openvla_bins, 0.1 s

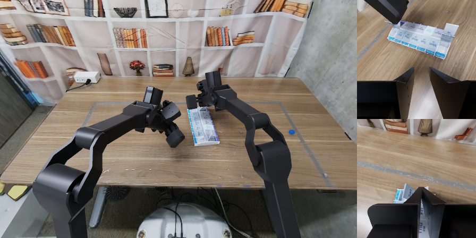R 115 -92 835, -17 -8 98, 97 -19 16, 0. L -14 35 708, 51 20 83, 53 69 -49, 24. Camera 632, -1 -70 -72

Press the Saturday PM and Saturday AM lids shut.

125 129 129 129 132 131 44 111 133 116 124 118 109 136
